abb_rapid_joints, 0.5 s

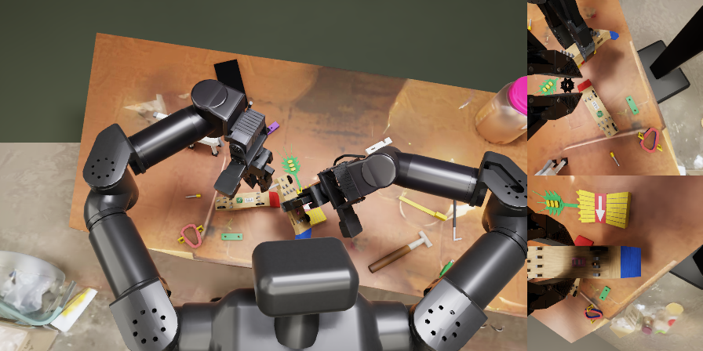R joints -87 -50 104 -115 51 -38 27, 332 -31 142, 4 52 -85, -50 75 43, 46. L joints -87 31 -90 -86 -3 -62 -82, 361 57 224, -16 -10 -98, 46 87 -17, 24. Camera 13 58 1315, 32 -1 -95, -1 -100 1
T_ROB_R: MoveAbsJ [-86.8,-50.1,104.2,-114.5,51.3,-37.7,26.7], vmax, fine, tool0;
T_ROB_R: g_MoveTo 45.9;
T_ROB_L: MoveAbsJ [-87.1,30.9,-90.4,-86.5,-2.9,-62.5,-81.9], vmax, fine, tool0;
T_ROB_L: g_MoveTo 23.5;

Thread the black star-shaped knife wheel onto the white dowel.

T_ROB_R: g_MoveTo 0.0;
T_ROB_L: MoveAbsJ [-83.1,29.9,-84.5,-87.1,-13.4,-77.1,-76.6], vmax, fine, tool0;
T_ROB_L: g_MoveTo 0.0;
